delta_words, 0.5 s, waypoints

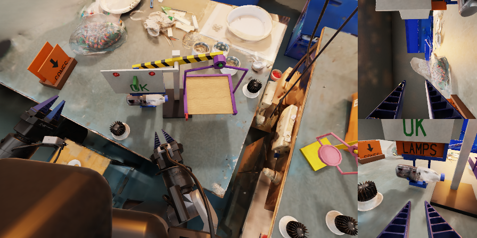R -75 660 188, -39 15 91, 92 -2 40, 25. L -410 543 269, 52 1 85, -1 100 -1, 36. Camera 762, 0 94 35, 100 0 0

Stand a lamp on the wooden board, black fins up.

R left 150 down 41 away 8 ccw 30 tipleft 1 open 53 L right 0 tipaway 0 open 1
